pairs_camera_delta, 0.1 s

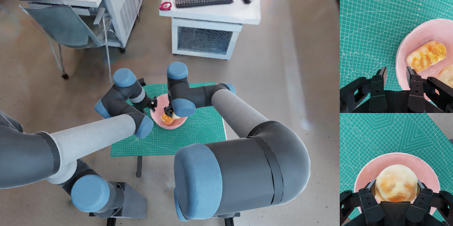R 31 -13 956, 2 49 87, -70 63 -34, 64. L -104 -10 967, 22 42 88, 94 -33 -8, 36. Camera 973, -2 -48 -88

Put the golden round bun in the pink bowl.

R: position x=-1 y=+5 z=+0 rotation rx=+0.5 ry=+0.4 rz=+0.8 grip=-40 | L: position x=+0 y=+0 z=+0 rotation rx=+0.0 ry=+0.0 rz=-0.1
